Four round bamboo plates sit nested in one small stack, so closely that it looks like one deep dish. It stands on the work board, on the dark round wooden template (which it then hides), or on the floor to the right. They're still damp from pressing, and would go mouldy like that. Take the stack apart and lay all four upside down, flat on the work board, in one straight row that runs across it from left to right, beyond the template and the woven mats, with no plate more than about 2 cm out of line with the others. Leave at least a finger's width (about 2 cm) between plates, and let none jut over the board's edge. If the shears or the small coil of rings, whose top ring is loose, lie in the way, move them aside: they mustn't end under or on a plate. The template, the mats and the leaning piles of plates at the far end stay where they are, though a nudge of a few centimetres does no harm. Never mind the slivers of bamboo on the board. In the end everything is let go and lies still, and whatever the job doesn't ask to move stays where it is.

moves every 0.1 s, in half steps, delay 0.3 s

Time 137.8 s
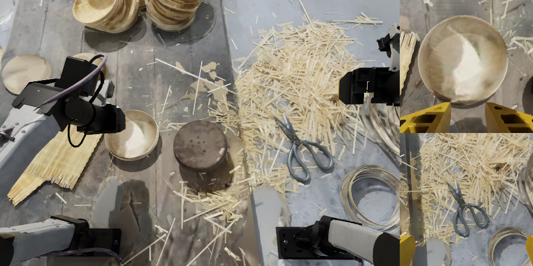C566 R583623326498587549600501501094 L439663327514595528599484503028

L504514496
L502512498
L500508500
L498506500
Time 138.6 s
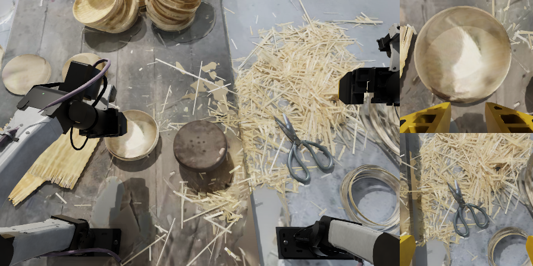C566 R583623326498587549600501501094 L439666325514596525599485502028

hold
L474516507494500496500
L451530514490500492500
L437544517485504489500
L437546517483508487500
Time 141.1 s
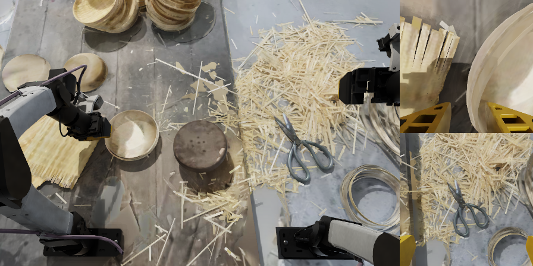C566 R583623326498587549600501501094 L422692330528596500596472506028

L508500500
L506500502
L504500500
hold
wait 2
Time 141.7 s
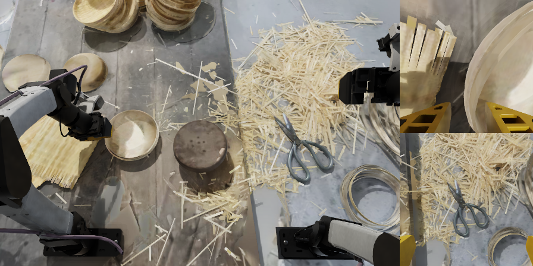C566 R583623326498587549600501501094 L423692330530595500595470506028

hold
L500498500
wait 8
L500496500
L500496500
L500496502
L498496502
L498496502
L498496504
L498496504
L498496504
L498496504
L498496504
L498496504
L498496504
L498496504
L498496504
L498496504
L500496504
hold
hold
L498498500500500500472
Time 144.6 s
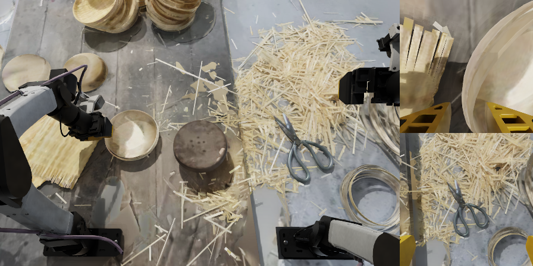C566 R583623326498587549600501501094 L423692331530595501595470506028

L500498500500500500472
L500500500500500500493
hold
hold
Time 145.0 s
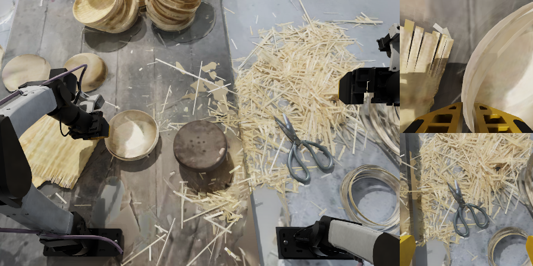C566 R583623326498587549600501501094 L423691331531595501595469506002

hold
L500486498
L500472498
L498446502
L498426508
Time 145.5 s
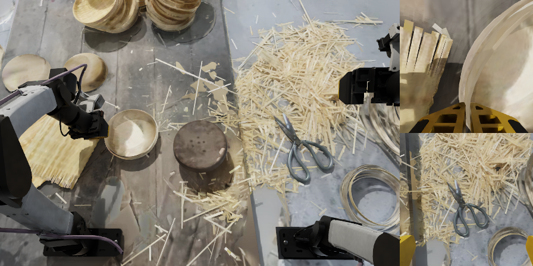C566 R583623326498587549600501501094 L423691331531595500595469506002

L499444512506500502499
L499470512506500502499
L498492502
hold
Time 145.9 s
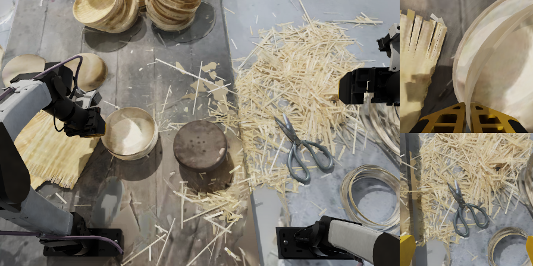C566 R583623326498587549600501501094 L423682331531595500595470506002

hold
hold
hold
hold
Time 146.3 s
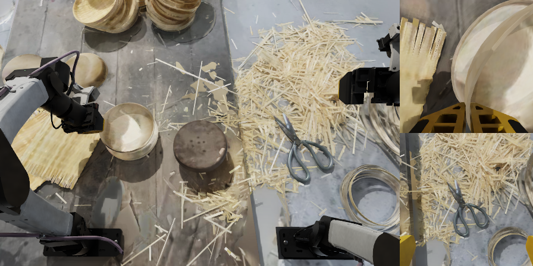C566 R583623326498587549600501501094 L423681331530595500595470506001

L502474536512508509499
L503450570525514519499
L504444590533518522499
L504456582527518525499
L499478562519516523499
L499486566519518525499
L499494574521520527499
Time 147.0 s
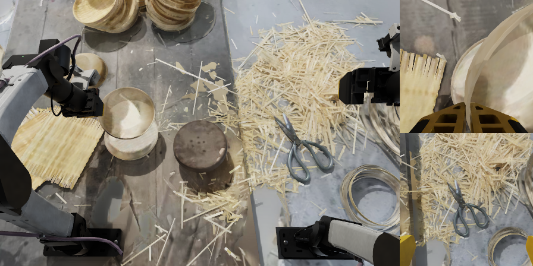C566 R583623326498587549600501501094 L424670343521597514598479496001

L499500564517518523499
L499502568519518525499
L500502576521520529499
L501508562517516525499
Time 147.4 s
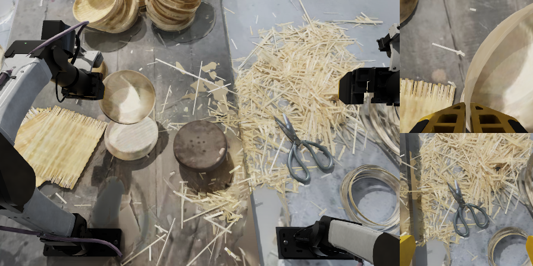C566 R583623326498587549600501501094 L424664355511595528599493485001

L499510562517518527499
L497508572521520531499
L502508584528524535499
L502512580528524539499
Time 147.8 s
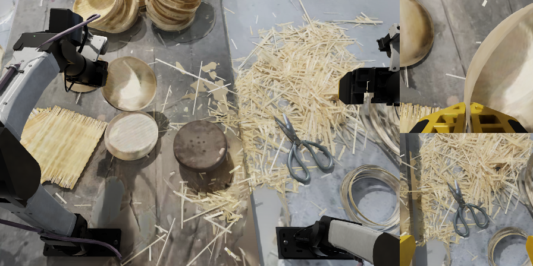C566 R583623326498587549600501501094 L425661364505592539597504478001

L501516574526524539499
L501524568522524541499
L501534560520524543499
L503542554520524543499
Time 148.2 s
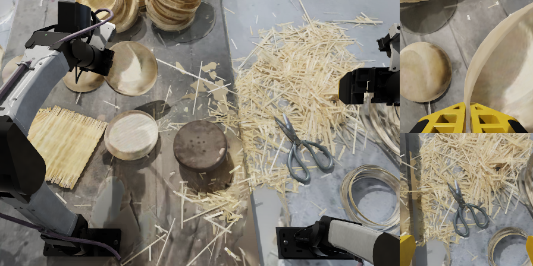C566 R583623326498587549600501501094 L427656380495579561592528471001

L504550544516522545499
L506556538514522545499
L508558534514522545499
L507558532514520545499
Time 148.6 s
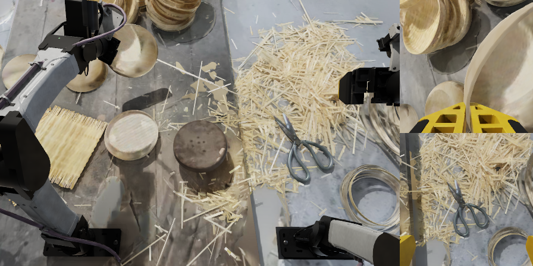C566 R583623326498587549600501501094 L428651392490562578582550471001

L509558530512520547499
L513560527512520547499
L517562523512520547499
L519562519514520547499
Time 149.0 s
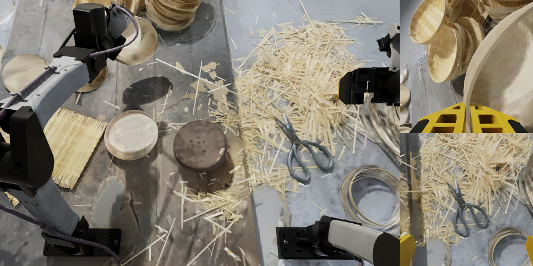C566 R583623326498587549600501501094 L430649399488546588570567475001

L521566515512520547499
L523568513512520547499
L527572511512522547499
L531574511514522547499
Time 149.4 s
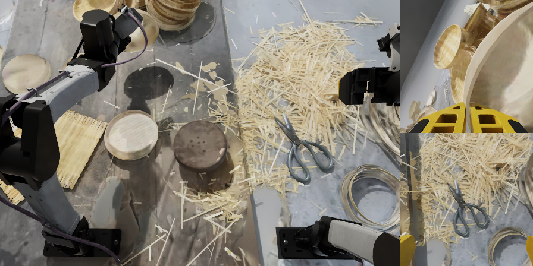C566 R583623326498587549600501501094 L433646405490522597551585486001

L534578506512524547499
L538582504512524547499
L538584502514524547499
L538586500514524547499
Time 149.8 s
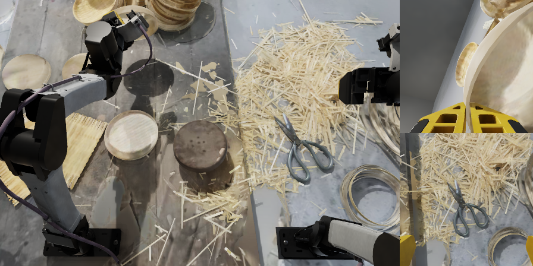C566 R583623326498587549600501501094 L436645407494504600535594498001

L536596496514524547499
L532596493516524547499
L524600493504518536499
L512600493493510524499
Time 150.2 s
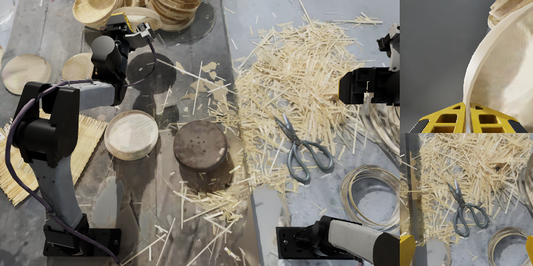C566 R583623326498587549600501501094 L442647408507483598515598516001

L502584494491504514499
L498574494490502508499
L496572494490502506499
L494572494490502506499
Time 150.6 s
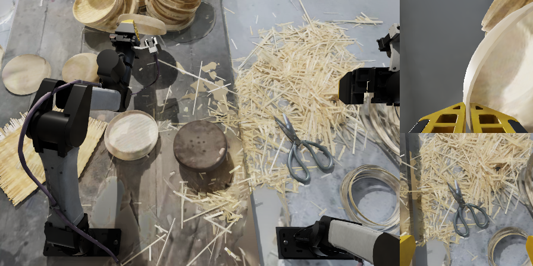C566 R583623326498587549600501501094 L445654408514481597505598519001

L494572494490502506499
L494576494490500506499
L492570494490500504499
L492564494490500504499
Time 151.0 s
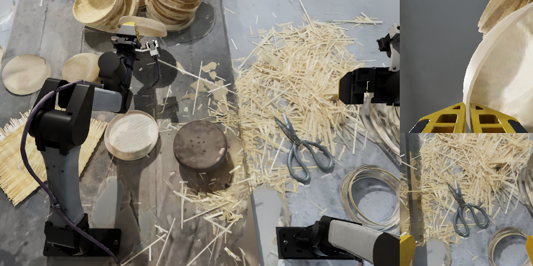C566 R583623326498587549600501501094 L445656408515481597505598519001

L492556494490500504499
L492554492490500504499
L492554492492500504499
L492554492492500504499
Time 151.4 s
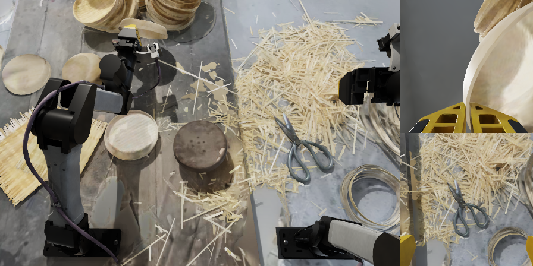C566 R583623326498587549600501501094 L445658408515481597505598518001

L494552494490500504499
L498536496492500504499
L500514498
hold
hold
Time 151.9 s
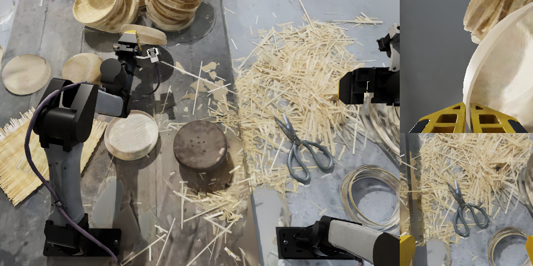C566 R583623326498587549600501501094 L444664407515485598503599515001

L500502500500500500514
L500502500500500500510
L500502500500500500506
hold
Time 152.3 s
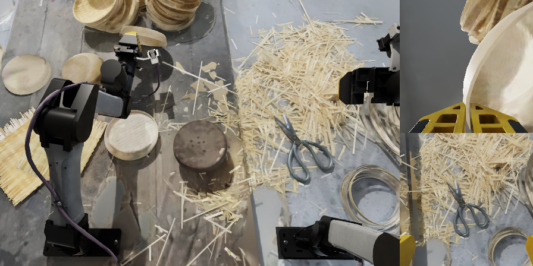C566 R583623326498587549600501501094 L444664407516485598502599515008

hold
hold
hold
L495514482
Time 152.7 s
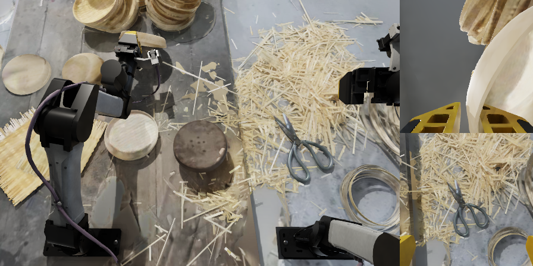C566 R583623326498587549600501501094 L444664407516485598502599515011

L492528466496500500500
L492544456490500500500
L492542456486500503500
L492532460484500503511
L492522462482500503511
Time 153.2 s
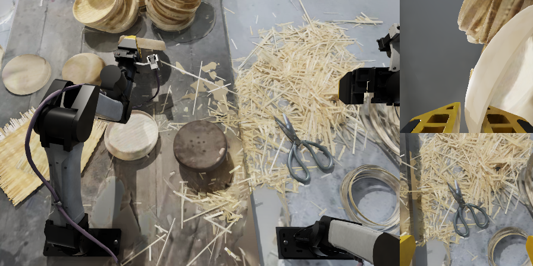C566 R583623326498587549600501501094 L443670402516488598502599512011

L495512470474500503516
L497490478472500503511
L498468490474502503520
L500462498472502503516
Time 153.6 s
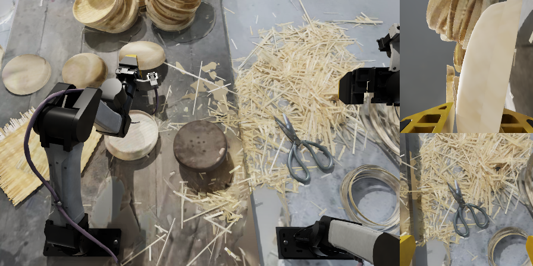C566 R583623326498587549600501501094 L442685395516507599498600493027

L502466504468502503523
L505466512468502503517
L505478518466500504524
L505492518464500506517
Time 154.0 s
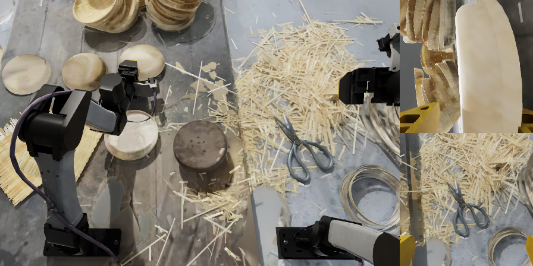C566 R583623326498587549600501501094 L441688392515535592494594465059

L502494502464500506508
L499498484464500506500
L497496472464500506500
L497492470464500506500
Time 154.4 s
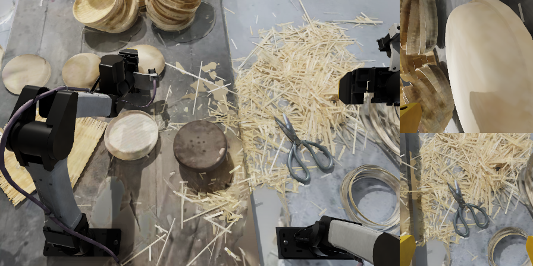C566 R583623326498587549600501501094 L441689393513556582490583445079

L499474474464502506500
L499456480466502504500
L502424492470500503500
L504396506474500503500
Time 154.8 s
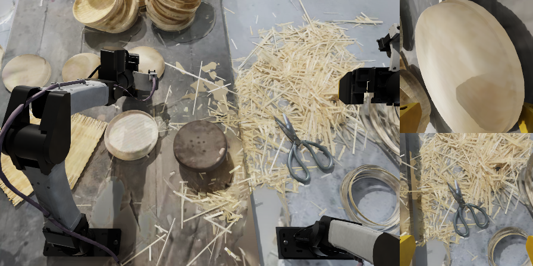C566 R583623326498587549600501501094 L440692388510574566487567427079

L507394530
L508426536510500498500
L505470514
L502482506
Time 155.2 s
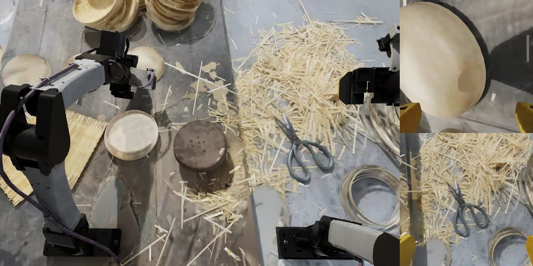C566 R583623326498587549600501501094 L440683385508587549485550415079

L502482506
L502482506
L502480508
L502482508
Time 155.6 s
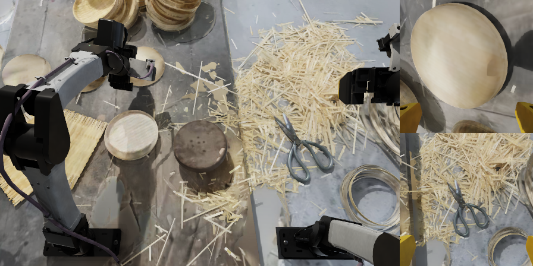C566 R583623326498587549600501501094 L440682385508587550485550415079

L502486506
L502492502
L502494500
L502494500
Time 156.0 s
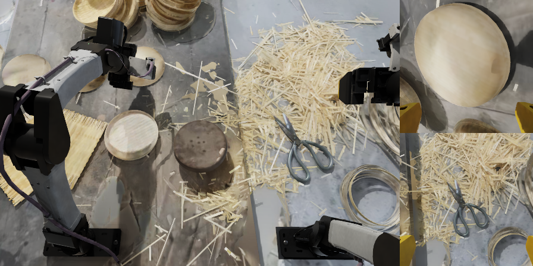C566 R583623326498587549600501501094 L440680386508586550486551415079

L502494500
L502494500
L502494500
L500496500
L500496500
L500494500
L500496500
L500496500
L503488476496486492500
L504480452489472486500
L507470432487460481500
L504470424487454479500
L508480418487450477500
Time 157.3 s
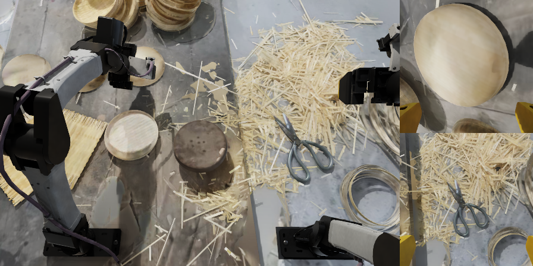C566 R583623326498587549600501501094 L440678383508588548493548413079

L506490416485448479500
L504494414483446479489
L502494416483446479489
L500494416483446479486
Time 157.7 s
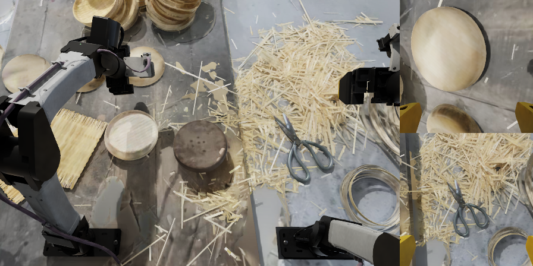C566 R583623326498587549600501501094 L441673373508589545515544411079

L500494418483446481491
L502496418485446481488
L502498420485446481492
L498500420485446481488
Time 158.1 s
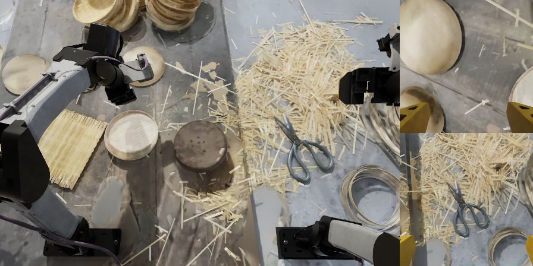C566 R583623326498587549600501501094 L442669361508591540540534415061

L498502422483446481491
L498504424483446481488
L499506426483446479492
L499510426483446479488
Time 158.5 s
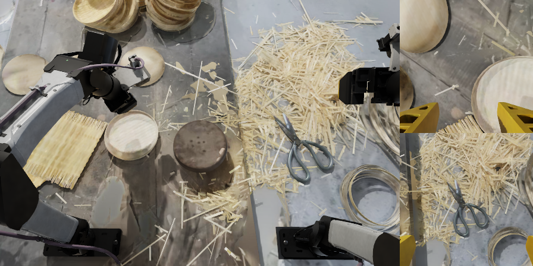C566 R583623326498587549600501501094 L442665348508593536566522428042

L501512428483446479491
L501514430483446479495
L499516434483448479500
L497520438483448479500
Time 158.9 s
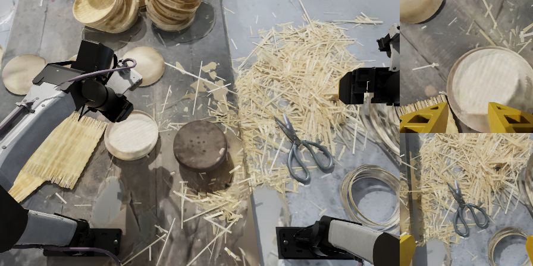C566 R583623326498587549600501501094 L441663338510594533584510446028

L497522444483450481500
L498524456483462487500
L496526462483464489500
L494528464485466489500
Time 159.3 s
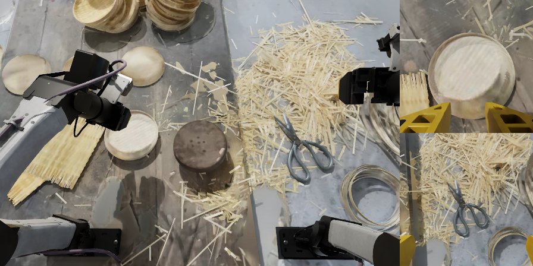C566 R583623326498587549600501501094 L441663331512594531594499465028

L492530462486466491500
L493526468488474493500
L493528472488474495500
L491530474486474493500
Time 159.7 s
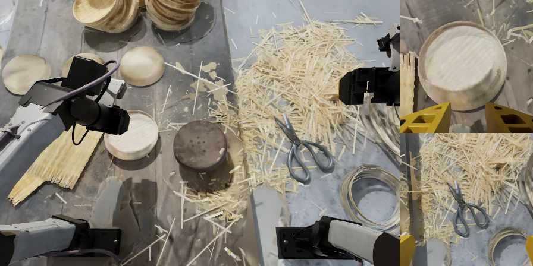C566 R583623326498587549600501501094 L441664328514595529598492481028

L487532473486470493500
L485530477488472493500
L487528479490480496500
L491524484492488498500
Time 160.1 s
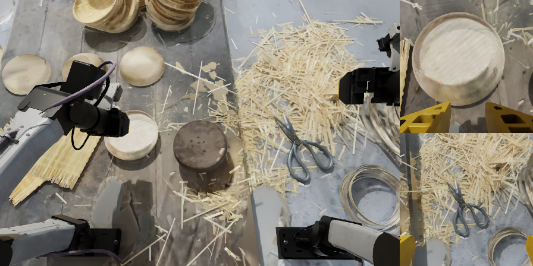C566 R583623326498587549600501501094 L441665325515595527599486494028

L493522486494492500500
L491520488494494502500
L491520488494494502500
L491520488494496502500
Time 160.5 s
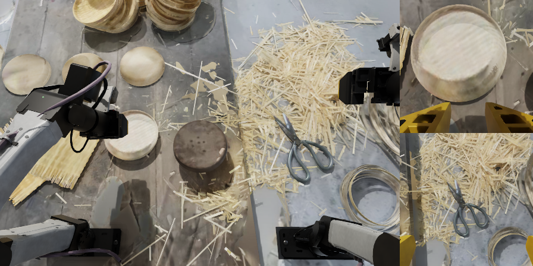C566 R583623326498587549600501501094 L440666324516595526599484500028

L494516490
L496510496
L496504500
hold
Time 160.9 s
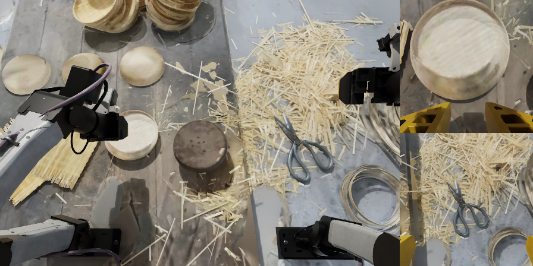C566 R583623326498587549600501501094 L440668323515596524599484501028

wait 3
L480514507496500498500
L461528516492500496500
L451542518488504493500
L455554516484510491500
